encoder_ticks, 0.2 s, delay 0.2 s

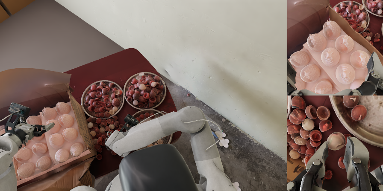R joints 11 -98 -18 -99 160 27 -75, 320 118 81, 39 2 -92, -61 -74 -27, 27. L joints 128 -29 -162 -118 -7 -19 -76, 360 439 342, 75 -30 -58, -39 -92 -2, 126. Camera 43 17 1169, 42 -3 -91, -9 -100 -1
2169,935,1839,926,3867,2359,1197,27,3503,1713,201,703,1965,1836,1188,126

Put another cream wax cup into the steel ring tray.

2210,1069,1821,780,3885,2327,1232,0,3503,1713,201,703,1965,1836,1188,126
